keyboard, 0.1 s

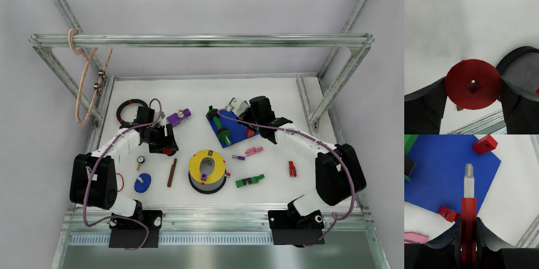R 170 832 558, -29 66 69, 55 -48 69, 18. L -172 884 453, 39 86 32, 91 -40 -1, 65. Camera 969, -3 86 51, 100 4 0

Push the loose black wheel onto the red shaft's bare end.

R> a28 r6 s7 i2 q4 l1 x14 L> r8 s5 k5 q6 l4 x14
